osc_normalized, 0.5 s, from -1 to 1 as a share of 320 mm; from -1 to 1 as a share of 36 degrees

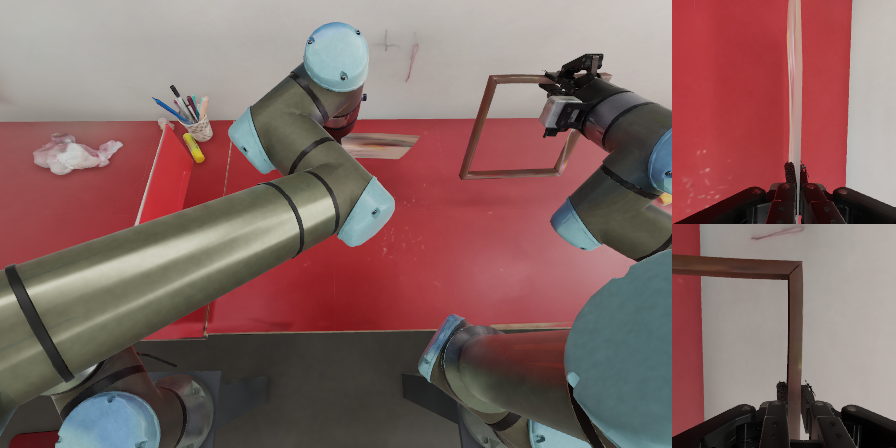R 570 -410 295, 90 0 -43, 43 0 90, 14. L 527 -2 189, 37 0 -93, 93 0 37, 3. Camera 89 8 746, 40 -2 -92, -2 -100 1

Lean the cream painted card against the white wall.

[0.000, 0.000, 0.000, 0.000, 0.000, 0.000, 1.00, 0.096, -0.007, 0.020, 0.006, 0.137, 0.001, 1.00]
